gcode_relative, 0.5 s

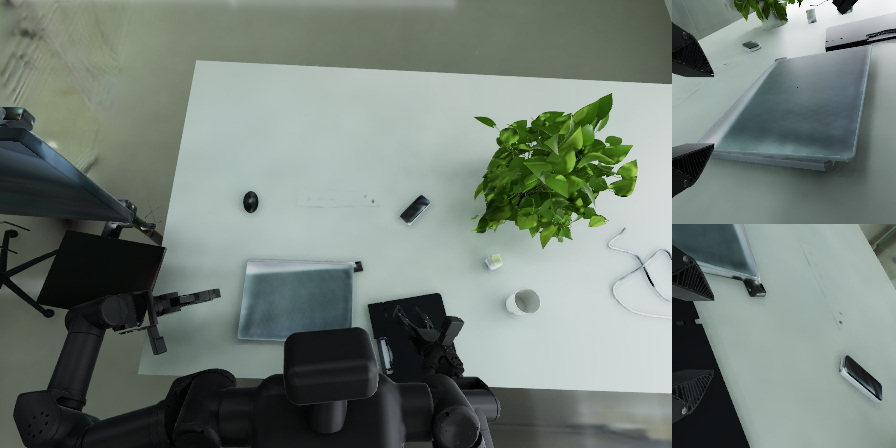R 255 -238 89, 75 29 -59, -2 -89 -46, 61. L 296 339 134, 30 -78 -54, 2 58 -82, 60. Camera 57 -14 1343, 36 -1 -93, 0 -100 1

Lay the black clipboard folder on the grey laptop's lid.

T1 G91 G1 X-112.7 Y-16.8 Z19.7 A18.5 B-4.5 C-8.7 S60.4
T2 G91 G1 X0.0 Y0.0 Z0.0 A0.0 B0.0 C0.0 S60.4
